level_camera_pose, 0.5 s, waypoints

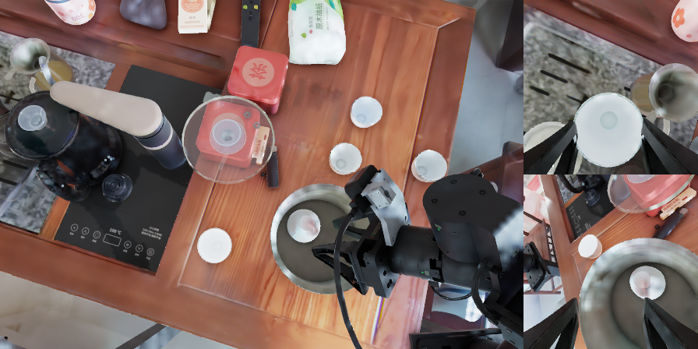R 98 476 29, -72 67 17, 58 46 67, 56. L -508 531 320, 0 84 55, 99 -8 12, 55. Camera 630, 1 97 24, 100 -1 0
R525619257428567517558546567056 L373633330500584555599492512055

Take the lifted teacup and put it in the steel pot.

R523611255411543516539552576055 L383618322491577564594486530049
